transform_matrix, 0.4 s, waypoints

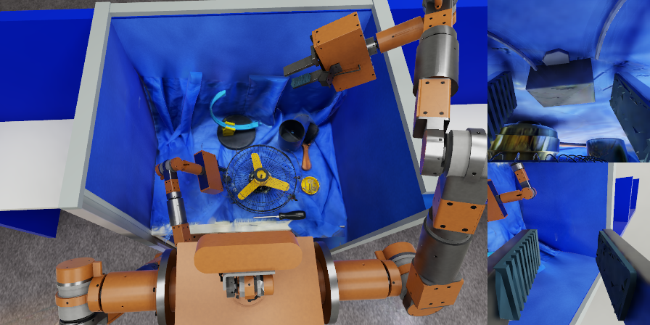R 431 -128 670, 0 86 -51, 8 51 85, 37. L 424 59 22, 10 -53 -84, 98 19 0, 61. Camera -2 7 1238, 37 -2 -93, -5 -100 0
right matrix: -0.996 0.084 -0.004 0.431 0.040 0.513 0.857 -0.128 0.073 0.854 -0.515 0.670; gripper: 0.037
left matrix: -0.157 0.982 0.101 0.424 0.826 0.187 -0.531 0.059 -0.541 0.000 -0.841 0.022; gripper: 0.061

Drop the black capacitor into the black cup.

right matrix: -0.996 0.084 -0.003 0.431 0.040 0.513 0.857 -0.128 0.074 0.854 -0.515 0.670
left matrix: -0.158 0.982 0.101 0.424 0.826 0.187 -0.531 0.059 -0.541 0.000 -0.841 0.022; gripper: 0.048
